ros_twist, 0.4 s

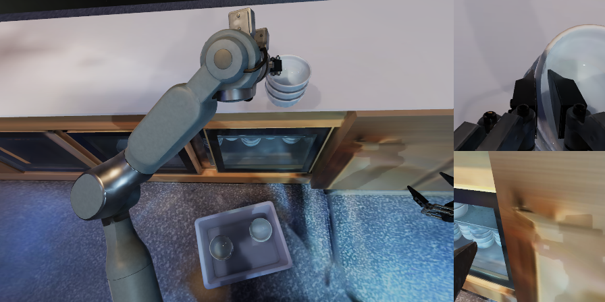R 419 -450 678, 89 38 -25, 39 -92 0, 101. L 647 -34 871, 67 -28 -69, -13 -96 26, 11. Camera 151 15 1329, 48 11 -87, 5 -99 -9

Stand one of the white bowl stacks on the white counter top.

right_twist: {linear: {x: 0.000, y: 0.000, z: 0.000}, angular: {x: 0.00, y: 0.00, z: 0.00}}
right_gripper: {position: 0.101}
left_twist: {linear: {x: 0.100, y: 0.105, z: 0.005}, angular: {x: -0.01, y: 0.01, z: 0.41}}
left_gripper: {position: 0.000}
